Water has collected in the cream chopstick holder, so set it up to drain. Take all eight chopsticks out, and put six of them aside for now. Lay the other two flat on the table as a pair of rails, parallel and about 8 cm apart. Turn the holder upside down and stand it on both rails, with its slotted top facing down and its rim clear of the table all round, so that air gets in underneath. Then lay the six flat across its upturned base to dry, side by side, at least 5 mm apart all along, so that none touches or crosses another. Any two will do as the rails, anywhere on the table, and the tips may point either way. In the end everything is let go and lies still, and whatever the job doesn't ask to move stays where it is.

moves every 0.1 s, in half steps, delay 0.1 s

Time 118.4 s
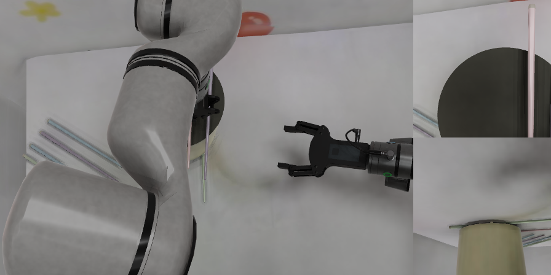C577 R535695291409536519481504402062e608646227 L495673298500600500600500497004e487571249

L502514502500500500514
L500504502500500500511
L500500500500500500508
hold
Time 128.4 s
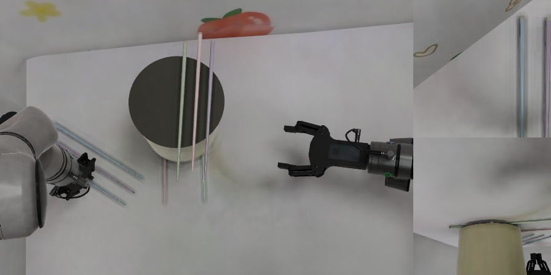C577 R535695291409536519481504402062e608646227 L441717277500600500552500585014e457588257

L503554494
L505542495
L503528492
L500512496500498500486
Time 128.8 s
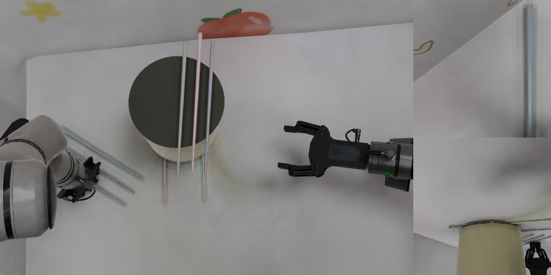C577 R535695291409536519481504402062e608646227 L441725277500600500552500585010e456594257

L500506498500498500486
L500502498498500500494
hold
L500502496
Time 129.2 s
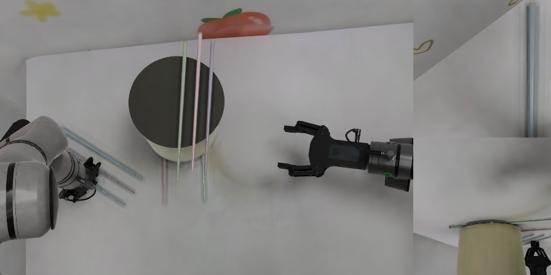C577 R535695291409536519481504402062e608646227 L441725277500600500552500586004e456595257

L500502496
L500502496
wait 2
L502486498
L502470498
L508430515502508500496
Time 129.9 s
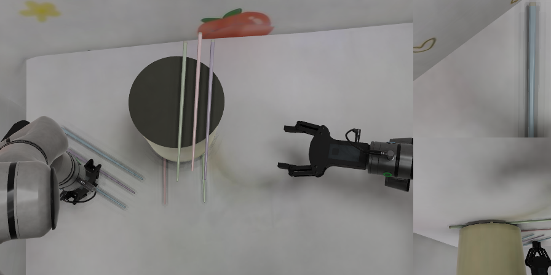C577 R535695291409536519481504402062e608646227 L442722275500600498553502585004e458590257

L514400532504516500496
L533378556504530500496
L544370566504544500496
L554368573504550498496e533420480
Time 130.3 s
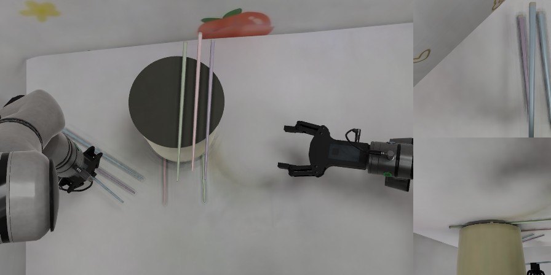C577 R535695291409536519481504402062e608646227 L449699284500600499572501570004e463576255

L552368571502548500496e525434479
L558372568502552500496
L567376563502556500496
L579396548502556500496
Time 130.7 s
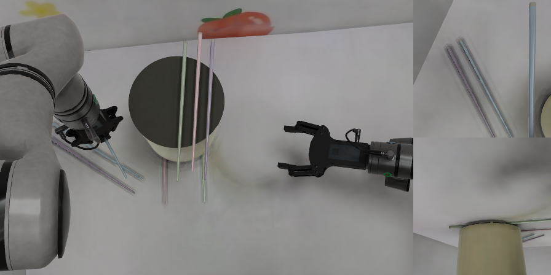C577 R535695291409536519481504402062e608646227 L460677295500600499591501542004e469567252

L588416537502556500496
L595460512500552500496
L595494495500548500496
L570526488498534500496e557518495
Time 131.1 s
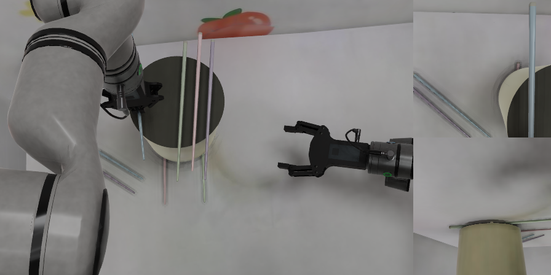C577 R535695291409536519481504402062e608646227 L478667299500600500600500506004e476566251

L545544495500522500496e548528500
L527542497502510500496
L514528500
L503510504502502500514
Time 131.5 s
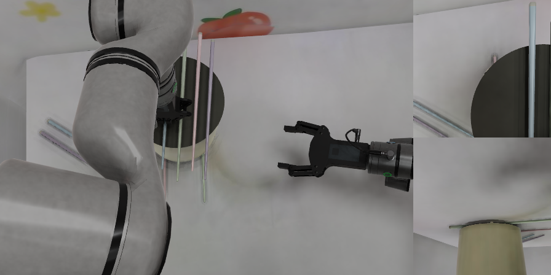C577 R535695291409536519481504402062e608646227 L483675298499600500600501497005e483570250

L503502504500500500510
L503498504500500500508
hold
hold
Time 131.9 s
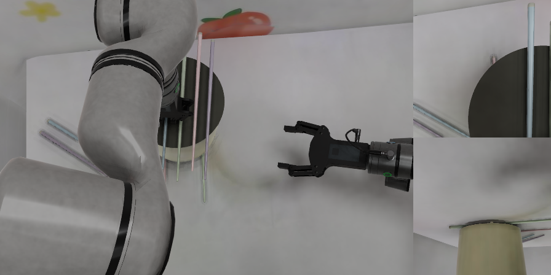C577 R535695291409536519481504402062e608646227 L484675298500600500600500496014e483570251

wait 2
L498482500
L496468500
L467458490502484500500
L438460476500472498500
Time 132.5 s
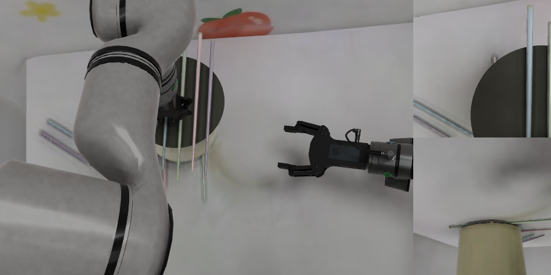C577 R535695291409536519481504402062e608646227 L479670296499600499600501503014e481566249

L417484472502460498500
L411510471504452498500
L417556468502444498500
L424588475502438498500
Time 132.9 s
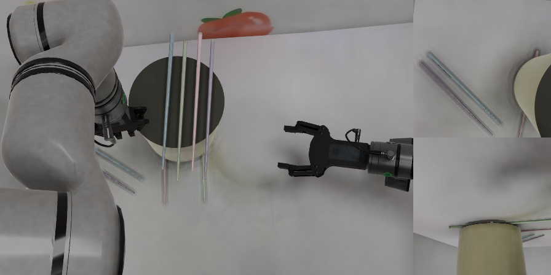C577 R535695291409536519481504402062e608646227 L462676290500600501592500538014e475564250

L433616472498438500500
L441628475498440500500
L455626476498446500500e454580533
L458616479500452500500e453580524
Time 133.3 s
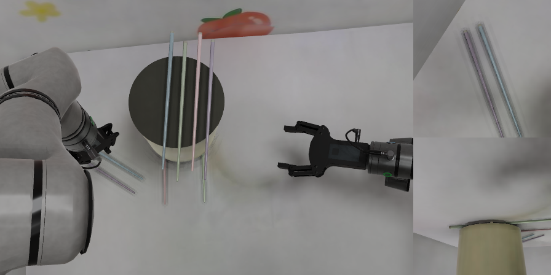C577 R535695291409536519481504402062e608646227 L450700286500600500569500573014e468576255

L467592486500464500500
L476576485498470500500
L487550492500480500500
L491534491500488500500
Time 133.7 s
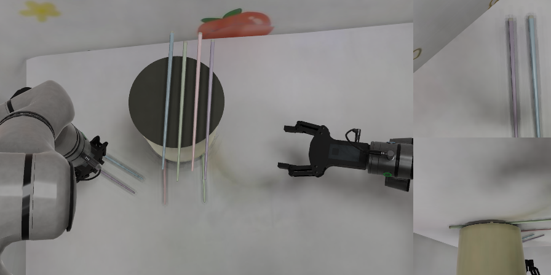C577 R535695291409536519481504402062e608646227 L446713283500600500554501584014e463586257

L498514502
L500506502
hold
hold
